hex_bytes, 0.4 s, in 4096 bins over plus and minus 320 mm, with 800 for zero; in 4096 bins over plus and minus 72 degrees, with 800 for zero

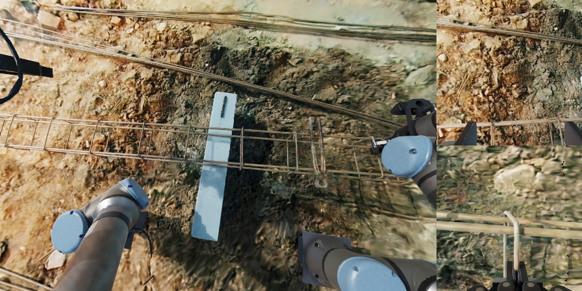R 486 608 165, 0 100 0, 100 0 -3, 5. L -462 316 299, 8 87 48, 99 0 -15, 87. Camera 689, -7 95 31, 100 7 0

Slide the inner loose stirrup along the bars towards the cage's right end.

7FF80580080080080084180080080080080080000F
